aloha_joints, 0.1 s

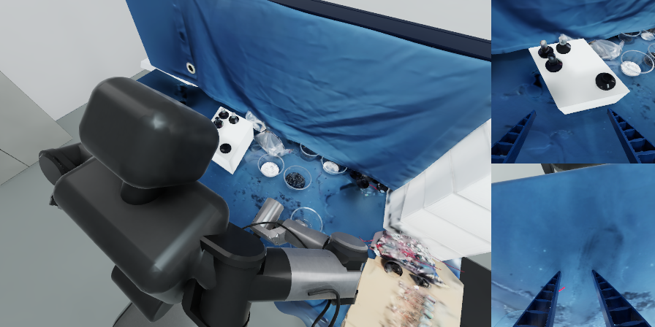R joints -52 -59 92 -119 145 -64 10, 245 -190 17, 14 -2 -99, 15 99 0, 44. L joints 23 27 29 -142 -122 -65 -76, 335 322 255, 79 -19 -58, -24 -97 0, 101. Camera -14 -255 945, 45 32 -83, 58 -81 0
[0.401, 0.478, 0.507, -2.480, -2.132, -1.137, -1.319, 1.00, -0.905, -1.027, 1.599, -2.073, 2.536, -1.124, 0.170, 0.43]

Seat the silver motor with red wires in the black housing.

[0.401, 0.478, 0.507, -2.480, -2.132, -1.137, -1.319, 1.00, -0.918, -1.065, 1.591, -2.092, 2.512, -1.117, 0.168, 0.43]
